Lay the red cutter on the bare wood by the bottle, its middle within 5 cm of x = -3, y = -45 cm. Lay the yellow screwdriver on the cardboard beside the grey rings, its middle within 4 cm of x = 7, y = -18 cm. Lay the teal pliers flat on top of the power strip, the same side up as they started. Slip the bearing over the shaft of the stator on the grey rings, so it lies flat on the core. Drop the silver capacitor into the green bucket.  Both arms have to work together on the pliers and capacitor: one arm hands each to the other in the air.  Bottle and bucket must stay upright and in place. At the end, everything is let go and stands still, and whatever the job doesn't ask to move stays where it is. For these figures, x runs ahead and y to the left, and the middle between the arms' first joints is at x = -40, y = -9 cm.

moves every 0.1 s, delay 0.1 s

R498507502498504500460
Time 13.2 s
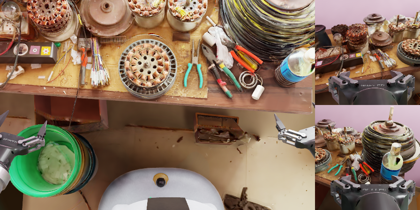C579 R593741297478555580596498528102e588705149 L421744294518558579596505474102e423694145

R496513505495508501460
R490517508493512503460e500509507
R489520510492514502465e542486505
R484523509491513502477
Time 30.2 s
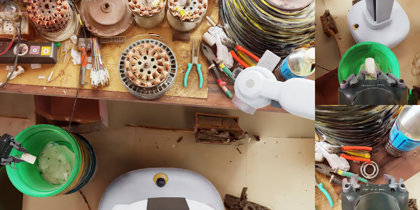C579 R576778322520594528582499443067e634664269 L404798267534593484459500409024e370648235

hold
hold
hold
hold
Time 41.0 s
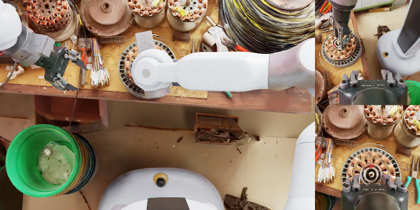C579 R497772335494594534598500519056e588672300 L457746316544589485469500405059e389623264

R500500500500500500514
R500500500500500500505
R500487499
R501474499
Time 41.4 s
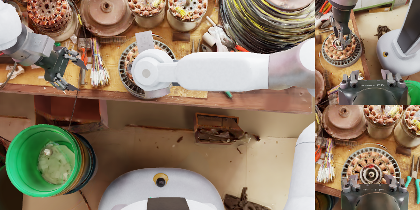C579 R498771334494594533598500518070e589671299 L457746316544589485469500405059e389623264

R513476495504502500500
R527487490506504500500
R528496485504503500500
R528498486505504500500
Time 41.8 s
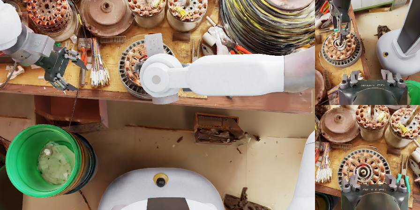C579 R505764333495592539599499514070e596668298 L457746316544589485469500405059e389623264

R531500485506505500500
R531503482505504499500
R530509483505505499500
R530514483506505500500
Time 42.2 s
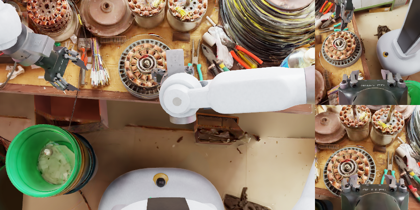C579 R517764329498588548600499506070e605668294 L457746316544589485469500405059e389623264

R529516483505505500500
R523519485505505500500e506504495
R517520489505504500500e499505499
R513520490503503499500
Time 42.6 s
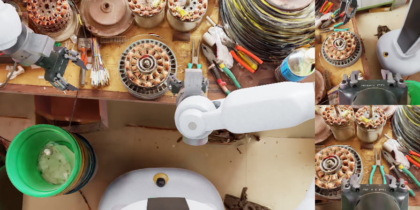C579 R528770325502583556600499498070e610671290 L457746316544589485469500405059e389623264

R510516492502503499500
R508512495502502500500
R506511497502501500500
R505510497502501500500e495500504
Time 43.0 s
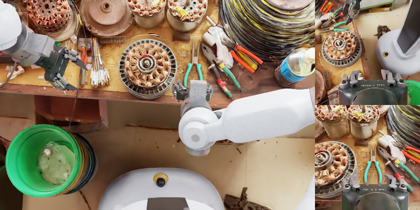C579 R532776323504580559600499494070e609674290 L457746316544589485469500405059e389623264

R504509497e493499505
R502506499501501499500
R502505500
R501506499501501500500
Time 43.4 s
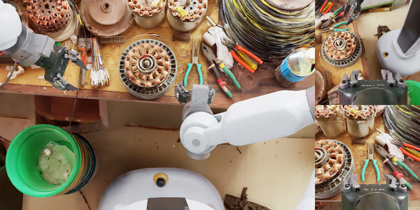C579 R533778322505580560600499492070e608674290 L457746316544589485469500405059e389623264

R503507499
R502505499
R501502500
hold
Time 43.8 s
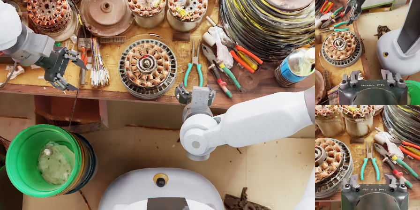C579 R534780322506579561600499491070e608676290 L457746316544589485469500405059e389623264

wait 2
R501508506
R501515512
R502512508
R502511507501500500500
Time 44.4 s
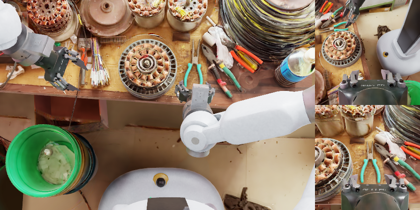C579 R534783325506579561600499491070e607677290 L457746316544589485469500405059e389623264

R500512507
R502512507
R500509507e501509496
R500506504e502508496
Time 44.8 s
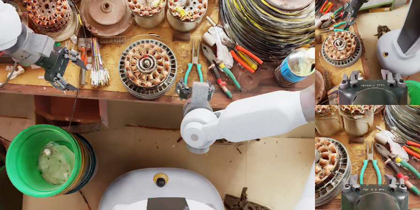C579 R534787328505578562600500492070e607679290 L457746316544589485469500405059e389623264

R501504503
R500504504
R500505504
R500505504
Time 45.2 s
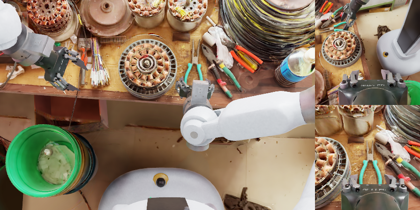C579 R535789329506578562600500491070e607681289 L457746316544589485469500405059e389623264

R499505504
R499504503
R499502501
hold
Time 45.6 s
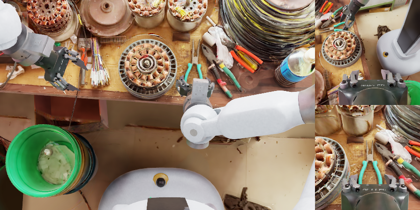C579 R535791330506578562600500491070e607682289 L457746316544589485469500405059e389623264

hold
hold
R499500500500500500460
R499501500500500500460
R500501500500500500460
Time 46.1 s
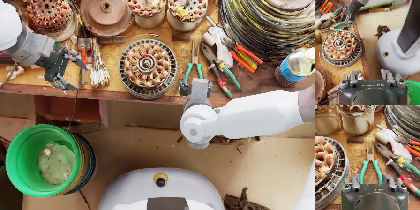C579 R535791330506578562600500491051e607682289 L457746316544589485469500405059e389623264

R500501499499500500460
R500501499499500500460
R500501499500499500460
hold
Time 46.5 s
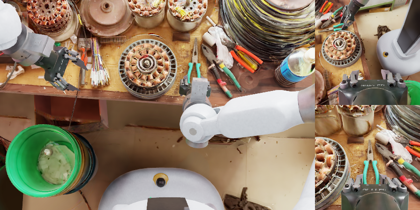C579 R535791331505578562600500491042e607682289 L457746316544589485469500405059e389623264

hold
hold
hold
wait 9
R501486495 L500500500500499499486
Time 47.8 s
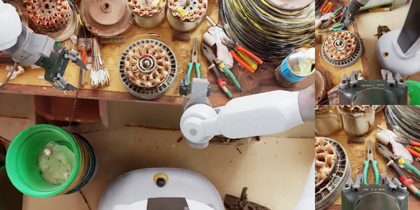C579 R535791331505578562600500492042e608681289 L457746316544589485469500405059e388624264

R502472492 L500500500500499499486
R499462492500497500490 L501500500500500500490
R497461492501494500490
R497461491501493500490
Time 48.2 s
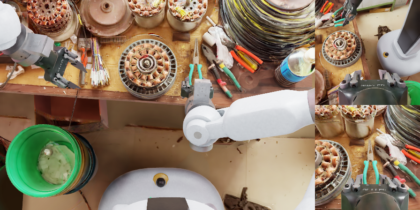C579 R535781327504579561600499495042e611676288 L457746316544589486469500405046e388624264

R498475494501495500490e512487494
R495475494501492500490e515486492
R491470491500487500490
R491472494501489501490
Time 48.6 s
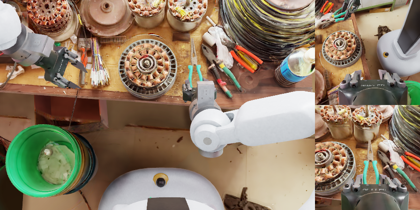C579 R533770323497579561600499507042e616669286 L457746316544589486469500405046e389623264

R491479497501488501490 L509500503500501501500
R487483497501483500490 L518500506500502502500
R486483500501482500490 L527498509501505502500
R486486501501483500490 L531499511502505503500
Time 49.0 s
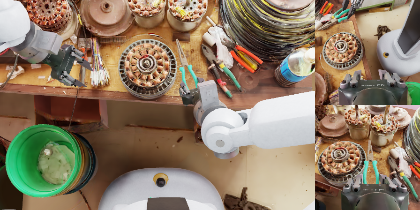C579 R527762320480579558595500532042e622661283 L463746318542589484466499406046e393622269

R493490503502490500490e509493491 L521500508502503502500
R492492503501490500490e509496492 L521499507501504502500
R486492502500486501490 L527500509501505503500
R491491506502490501490 L525498508501504502500
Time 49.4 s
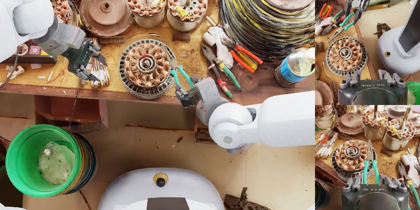C579 R522760319471579553588500548042e625657281 L472746321538591484462500408046e400621275

R493493507502490500490 L523500508501503502500
R488494504501485499490 L528501510501504503500
R493493507502490499490 L525498509501504502500e518503514
R492494507501490500490e503495497 L523499509502504502500e517505513
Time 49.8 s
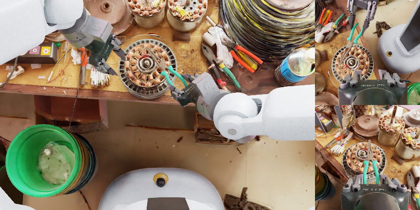C579 R517758319461579548578500563042e626653280 L483745325535592483456500410046e410620283

R486494504501485500490 L527501510502504503500
R492493508502490500490 L524500507501504502500
R491493508502489500490 L517506505501502501500
R487494504501486500490 L515513504501502501500
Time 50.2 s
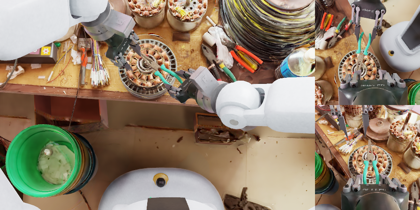C579 R513757319453579540565501576042e626651279 L492746328531594483452500412046e418621288

R492494507501491500490 L513509501
R496495507501495500490e500499500 L507510501
R496496504501495500490e500501500 L504512500
R495496504501495501490 L504513497
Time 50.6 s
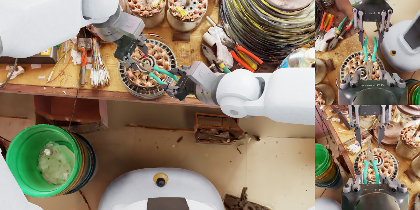C579 R509756319448579532554501584042e625649280 L497751328530594483451500413046e422624291

R496497505501496500490 L503510498
R499497505 L501506500
R499496504 L500505500
R500497503 L501505500
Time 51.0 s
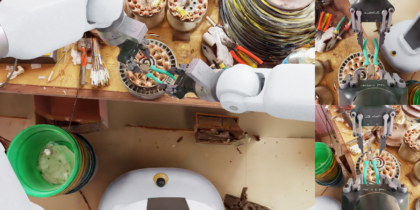C579 R508756320447579531551501586042e624649281 L498753328530594483451500413046e423626292

R500497503 L501507499
R499497503 L501507499
R499497503 L501507499
R500498502 L501506499
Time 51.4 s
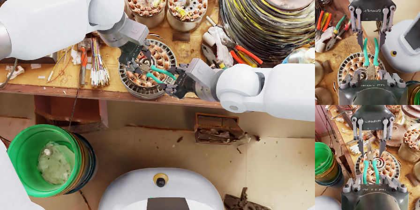C579 R508756320447579531551501586042e624649281 L499756328530594483451500413046e424627293

R500498502 L500503500
R500499501
R500499501
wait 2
L499501500500500501460
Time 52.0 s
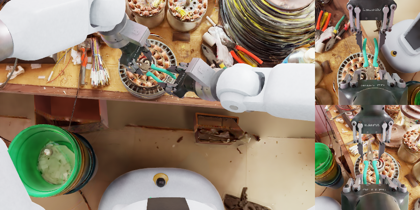C579 R508755320447579531551500586042e624649281 L499757327530594483451500413046e424627293

L499501500500500501460
L500500500500500500465
L500500501500500500481
L500500501500500500481
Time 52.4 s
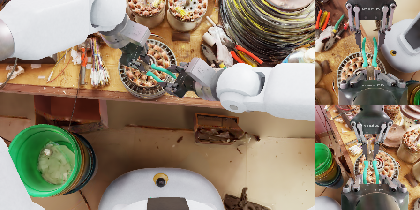C579 R508755321447579532551500586042e625649280 L499757327530594483451500413019e424627294

L500500501500500500481
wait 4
R499500499500500500516
R499500499500500500516
R505492496500500500514
R511486494500500500505
R523485494500502498500
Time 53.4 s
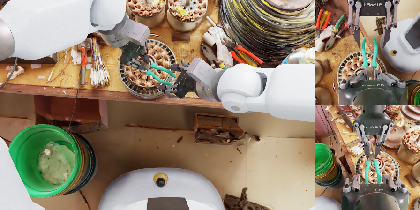C579 R510752319446578531550500586057e627647278 L499757328529594483451500413019e425628294

R532487494500503496500
R522493496500502497500
R523502499500503495500 L488500502500498500490
R532509501499505492500 L476500506500496500490
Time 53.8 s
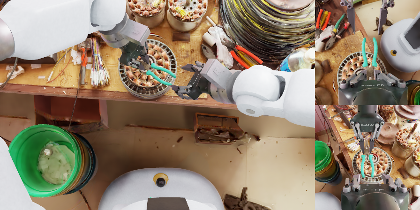C579 R518749318450580533553498585057e632644271 L498757328530594483451500413019e424628293

R528507503499504494500 L477500506500496500490
R524506502500503495500 L477499506500496500490
R527507502500504494500 L471498508500495500490
R530508502500505493500e501488496 L463499510500494501490
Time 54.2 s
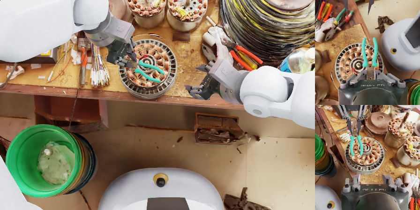C579 R529751319459584534556494582057e634642268 L488757330530594485457500410019e418627291

R518505502500503496500e496485501 L479499507500497501490
R518505502500502496500 L480499507500497500490
R525508501499503494500 L472499509500495500490e480504490
R530509502499505493500 L462500512501493501490
